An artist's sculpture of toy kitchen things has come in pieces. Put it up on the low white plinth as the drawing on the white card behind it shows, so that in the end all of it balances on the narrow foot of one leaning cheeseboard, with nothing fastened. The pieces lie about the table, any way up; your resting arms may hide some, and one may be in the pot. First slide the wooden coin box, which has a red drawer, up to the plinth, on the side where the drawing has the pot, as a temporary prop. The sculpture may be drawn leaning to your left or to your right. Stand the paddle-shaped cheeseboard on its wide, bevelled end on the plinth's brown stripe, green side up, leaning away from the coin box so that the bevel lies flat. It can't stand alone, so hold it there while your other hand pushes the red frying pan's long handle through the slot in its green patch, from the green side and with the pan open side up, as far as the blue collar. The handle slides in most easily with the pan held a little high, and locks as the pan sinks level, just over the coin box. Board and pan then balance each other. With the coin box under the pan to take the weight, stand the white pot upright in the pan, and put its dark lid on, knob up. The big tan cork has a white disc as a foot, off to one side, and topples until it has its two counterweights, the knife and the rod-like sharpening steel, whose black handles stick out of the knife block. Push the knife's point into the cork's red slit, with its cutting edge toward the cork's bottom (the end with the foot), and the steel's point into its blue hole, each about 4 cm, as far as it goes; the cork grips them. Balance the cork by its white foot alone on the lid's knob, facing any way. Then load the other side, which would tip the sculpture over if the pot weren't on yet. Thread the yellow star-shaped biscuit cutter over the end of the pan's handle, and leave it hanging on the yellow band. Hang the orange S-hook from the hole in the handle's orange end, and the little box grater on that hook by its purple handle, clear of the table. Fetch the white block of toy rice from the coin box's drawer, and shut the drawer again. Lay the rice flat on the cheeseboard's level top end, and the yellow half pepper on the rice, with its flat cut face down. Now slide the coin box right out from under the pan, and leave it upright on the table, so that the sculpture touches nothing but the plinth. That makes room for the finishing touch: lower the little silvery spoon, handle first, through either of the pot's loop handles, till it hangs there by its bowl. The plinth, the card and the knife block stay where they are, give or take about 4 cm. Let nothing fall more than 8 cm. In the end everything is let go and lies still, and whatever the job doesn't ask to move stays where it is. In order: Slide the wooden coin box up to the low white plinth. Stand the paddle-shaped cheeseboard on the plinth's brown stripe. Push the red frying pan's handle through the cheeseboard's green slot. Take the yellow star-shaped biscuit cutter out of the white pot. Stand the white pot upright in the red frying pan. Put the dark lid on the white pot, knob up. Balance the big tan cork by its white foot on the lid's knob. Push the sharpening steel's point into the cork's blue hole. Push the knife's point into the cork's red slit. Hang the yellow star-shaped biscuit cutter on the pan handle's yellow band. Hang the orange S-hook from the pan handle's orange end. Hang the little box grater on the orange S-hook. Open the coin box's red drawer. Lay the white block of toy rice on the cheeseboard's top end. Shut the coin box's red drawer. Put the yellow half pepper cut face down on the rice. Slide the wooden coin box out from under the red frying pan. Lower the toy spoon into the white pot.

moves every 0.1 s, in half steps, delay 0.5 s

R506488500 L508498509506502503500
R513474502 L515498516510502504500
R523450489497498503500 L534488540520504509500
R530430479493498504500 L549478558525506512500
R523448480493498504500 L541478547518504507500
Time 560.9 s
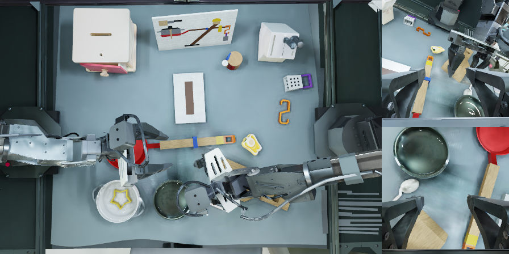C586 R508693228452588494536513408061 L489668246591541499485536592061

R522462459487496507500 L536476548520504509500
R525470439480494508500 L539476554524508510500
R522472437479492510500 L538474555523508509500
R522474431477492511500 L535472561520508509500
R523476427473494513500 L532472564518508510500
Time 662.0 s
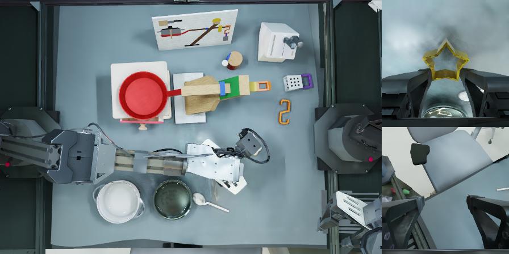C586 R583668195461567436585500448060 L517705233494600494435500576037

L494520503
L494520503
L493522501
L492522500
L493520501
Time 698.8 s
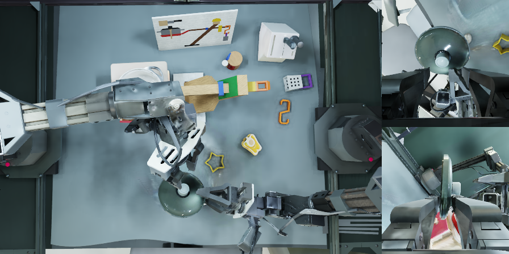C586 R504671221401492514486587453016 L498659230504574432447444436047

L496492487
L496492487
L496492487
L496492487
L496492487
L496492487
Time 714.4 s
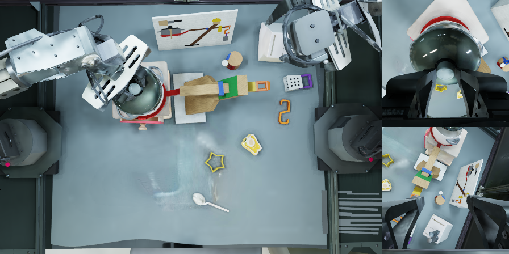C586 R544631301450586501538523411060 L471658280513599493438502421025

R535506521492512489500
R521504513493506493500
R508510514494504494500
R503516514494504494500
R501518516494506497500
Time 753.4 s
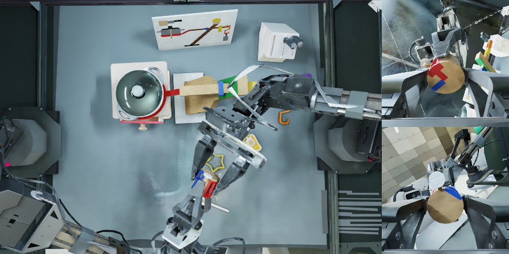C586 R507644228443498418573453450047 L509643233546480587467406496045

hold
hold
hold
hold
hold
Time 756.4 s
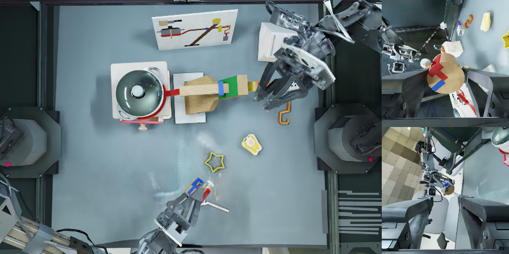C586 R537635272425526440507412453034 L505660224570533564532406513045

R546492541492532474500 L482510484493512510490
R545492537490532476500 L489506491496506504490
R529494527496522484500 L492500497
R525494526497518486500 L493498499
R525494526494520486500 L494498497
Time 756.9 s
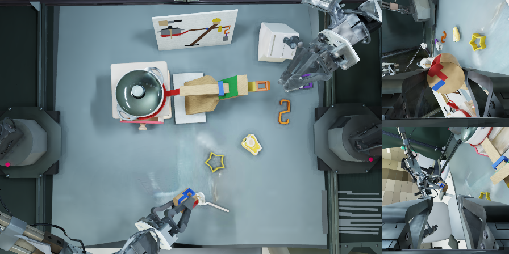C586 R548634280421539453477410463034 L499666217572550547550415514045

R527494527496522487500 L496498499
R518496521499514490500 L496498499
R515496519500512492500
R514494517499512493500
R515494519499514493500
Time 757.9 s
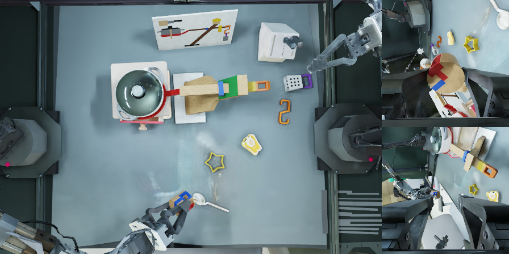C586 R558634286420551469452414482034 L498666217573552545551415514045

R501496513
R500496511
R500496511
R500496511
R500494511
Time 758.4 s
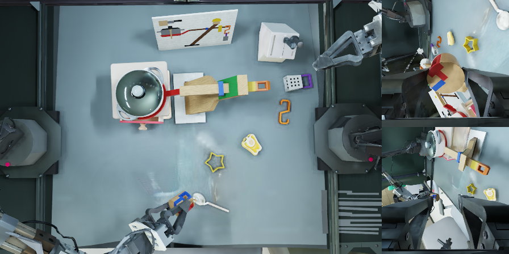C586 R560634287420554472448416487034 L497666217573552545551415514045

R501496513
R500496511
R500496511
R500496514
R501496513
R500496511
R515496519496516493500
R531496526490528484500
R542496529487536482500
R545496529489536480500
R546496527490538482500
R546496524490538482500
R547496522489540483500
R545496520489538483500
R545496520489540483500
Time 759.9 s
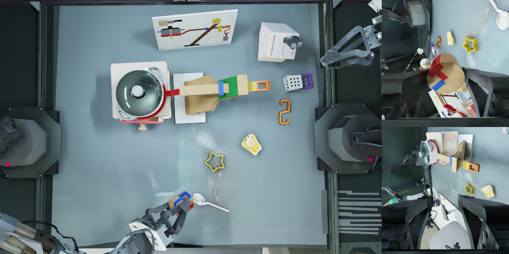C586 R567634290423561483437422508034 L497666217573552545551415515045

R547498519487540484500
R547496519489540486500
R545496517489540486500
R544498516489542486500
R544498513489542486500
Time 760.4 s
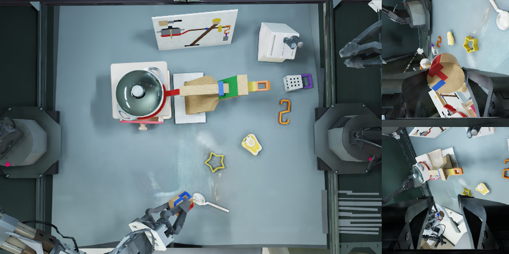C586 R577634292428570498434433535034 L497666217573552545551415515045

R534510520489542489500
R525520528490542490500
R508542540490542493500
R495558544489540494500
R484572547490540496500
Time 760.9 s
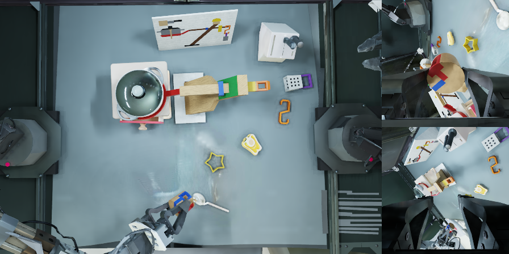C586 R585634293437577511443445561034 L497666217573552545551415515045

R480576545493540496500
R476576544497540497500
R474576542499540499500
R483552531501526499500
R483546525504520501500
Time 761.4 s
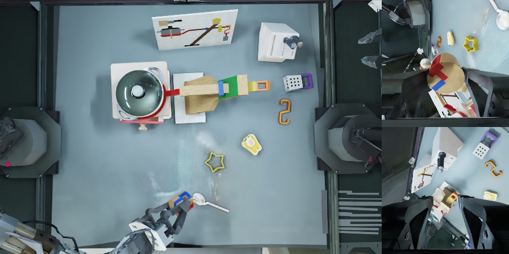C586 R586642299445581523462452579034 L497666217573552545551415515045

R481546524504522504500
R476544521506522503500
R483532517504514501500
R484526513504510501500
R490524513504510501500
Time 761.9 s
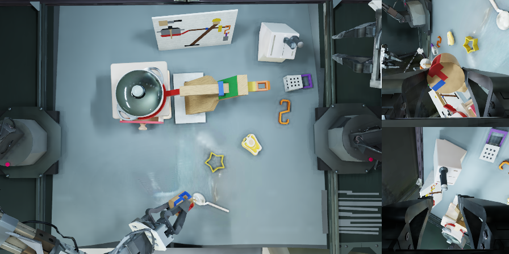C586 R580655305452580534485454587034 L497666217573552545551415515045

R484522510506508503500
R487520510506506503500
R489518508504506501500
R490516507504506501500
R489516508504506501500
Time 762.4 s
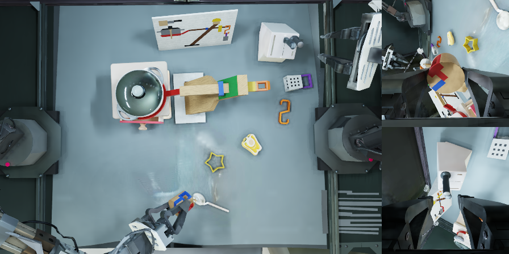C586 R576662307453577542499452588034 L497666217573552545551415515045

R487516507504504501500
R493512507
R497510506
R500506506
R501504507
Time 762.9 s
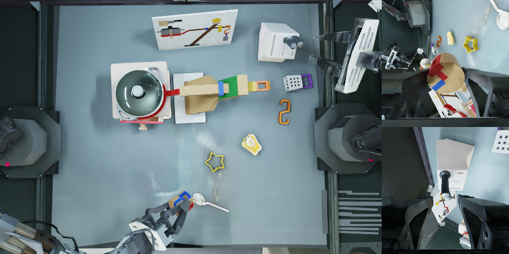C586 R573664308452574547506450586034 L497666217573552545551415515044

R500504506
R499506507
R499504507
R500504506
R500506506
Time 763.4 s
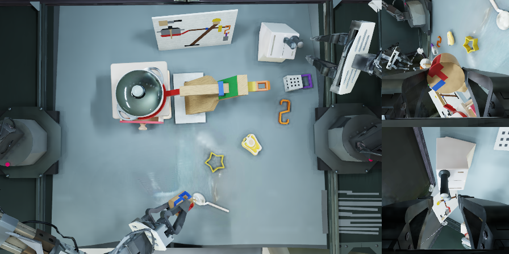C586 R572665308452573548508449586034 L497666217573552545551415515044

R500504506
R500504506
R500506506
R500506506
R500506506
R500506506
R500506506
R500506506
R500506506
R500504506
R500504506
R500506506
R500506506
R500506506
R500506506
R500504506
R500506506
R499506504
R499506504
R496516507
R491524508497500497500
R487530515
R484532518
R487526515
R487520513
R490518513
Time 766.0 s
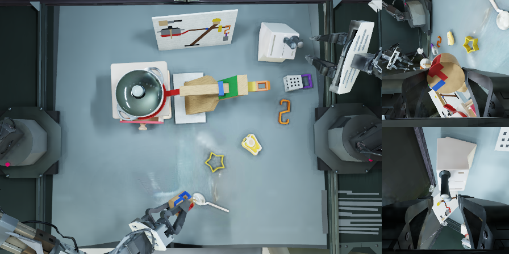C586 R572667309452574548508449586034 L497666217573552545551415515044

R489520511
R491518511
R491516508
R493514510
R494508508
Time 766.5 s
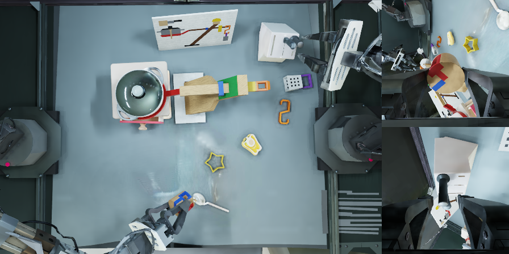C586 R569671311453574548508450586034 L497666217573552545551415515044

R497500508503498497500
R499498507
R499498507
R497498506
R497498506
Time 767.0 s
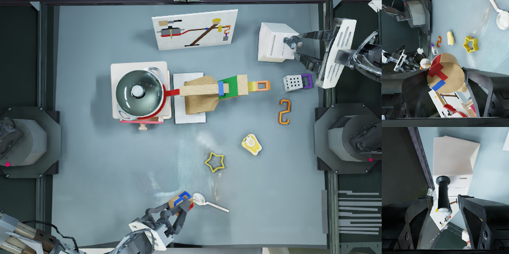C586 R568674312453574548508450586034 L497666217573552545551415515044

R497498506
R497498506
R497498506
R497498506
R499498507
R497498506
R499498504
R499498504
R499498504
R499498504503500500465
R499498504503500500465
R499498504501500499480
R500500503501500499485
R500500503501498499485
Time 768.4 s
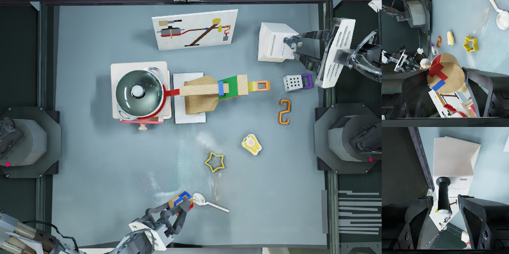C586 R568674313453574548508449586034 L497666217573552545551415515044

R500498503501498499485
hold
hold
hold
R500498503
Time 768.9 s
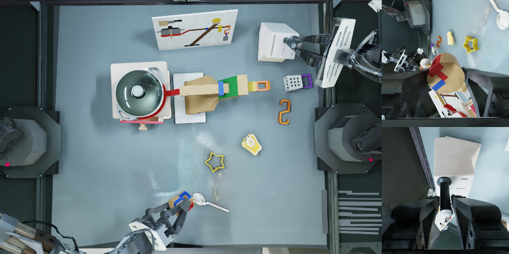C586 R568673313453574548508449586015 L497666217573552545551415515044

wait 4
R499494499
R500488497
R499476487
R496462482
R493454476
R495452475
R495446472
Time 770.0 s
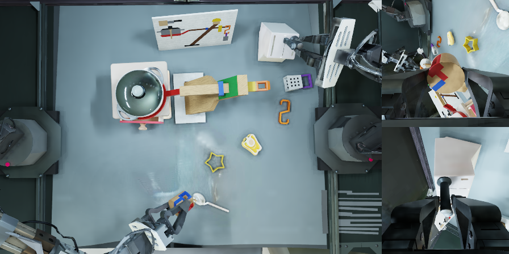C586 R568673313454574548507449586015 L497666217573552545551415515044

R495442472
R495438469
R496436467
R497436466499500501490
R497436466496500501490
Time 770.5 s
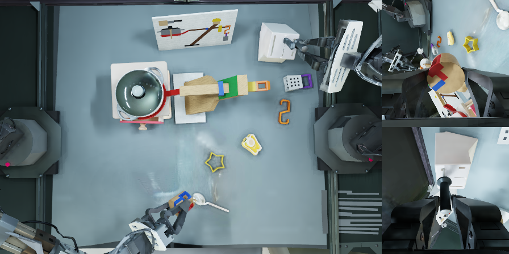C586 R568664307454575548507449586015 L497666217573552545551415515044

R502434467486498503490
R502432467477498505490
R497426466470496510490
R492426463466492511490
R466438463465488512490
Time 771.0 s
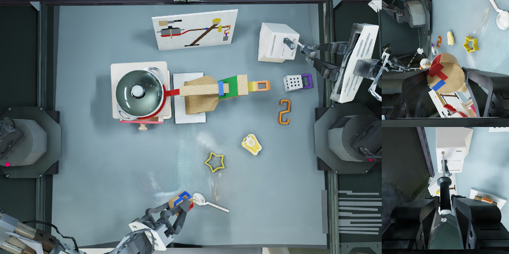C586 R567651299453576546507452587015 L497666217573552545551415515044

R444452463465486515490
R452472474476488513490
R446484477477488511490
R434490475474488511490
R431494475474488508490
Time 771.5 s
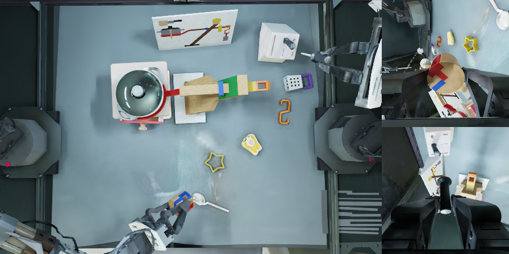C586 R566637292447580528505470595015 L497666217573552545551415515044

R428494470473488510490
R424492465470490510490
R430492468473492510490
R428490464473492510490
R427490460472490508490
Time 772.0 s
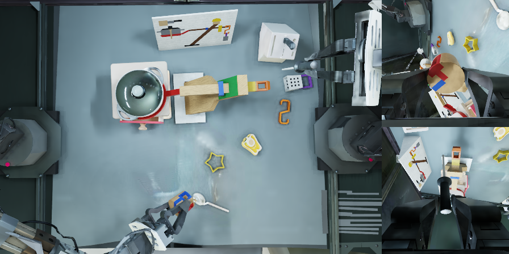C586 R552634286439579505496491600015 L497666217573552545551415515044

R432492460472490505490
R432492457472492505490
R431492453469492505490
R435492454470492504490
R435492451470492504490
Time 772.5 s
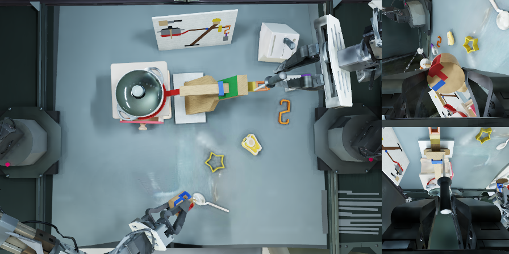C586 R538634280436576486490509599015 L497666217573552545551415515044

R435492446469494503490
R438492446470494501490
R440492444470494501490
R440494442469494500490
R442494442470494498490
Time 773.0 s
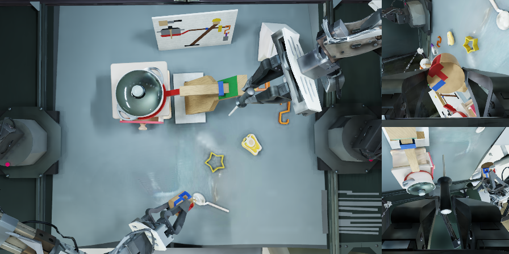C586 R523635270438570465483532593015 L497666217573552545551415515044

R448494442470494498490
R454494447473496498490
R462492453477498500490
R469490460482498498490
R476486470486498500490
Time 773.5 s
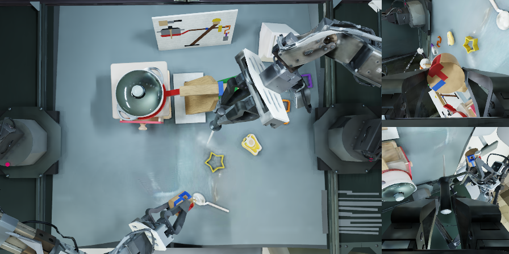C586 R511637260441563449480550584015 L497666217573552545551415515044

R482486473487498501490
R485484476487500501490
R489484477489500500490
R489484477490500501490
R489482480490500501490
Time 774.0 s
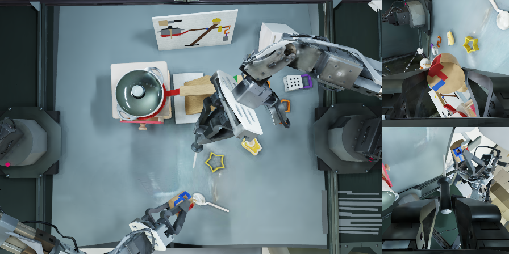C586 R503639252445557439479561576015 L497666217573552545551415515044

R490482479490500501490
R493482482492500500490
R496482484493500501490
R496480487494500503490
R499482490
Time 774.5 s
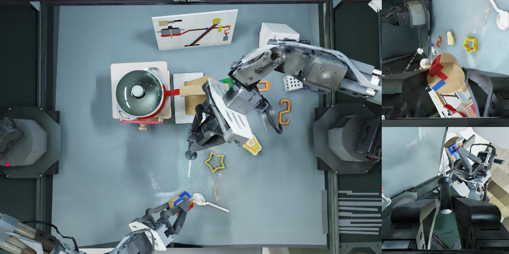C586 R500640249447554435479566572015 L497666217573552545551415515044

R500482492
R500480492
R500480492
R501482493
R501482493
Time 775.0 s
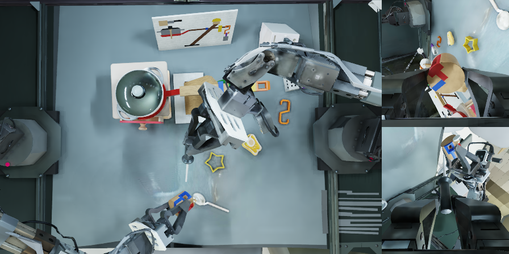C586 R499640247447553434479568570015 L497666217573552545551415515044

R500480492
R501480493
R501480493
R501480493
R501482493
R501482493
R501480493
R501480493
R501480493
R501482493
R501482493
R501482493
R501484493
R501482493
R501482493
R501484493
R503484494
R503482494
R501484496
R501484496
R501484493
R504490490
R504500487497502500490
R506506480
R507510476
R507508473
R507504476
R507502479
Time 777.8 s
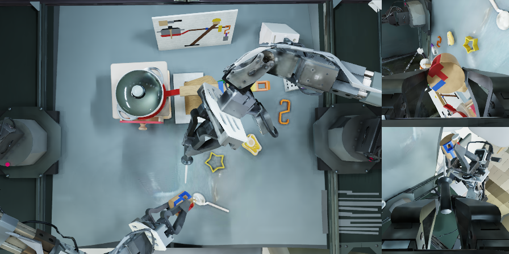C586 R499640247447552433479568570015 L497666217573552545551415515044

R507498482
R507498484
R506488489
R506480492499500504490
R506480494
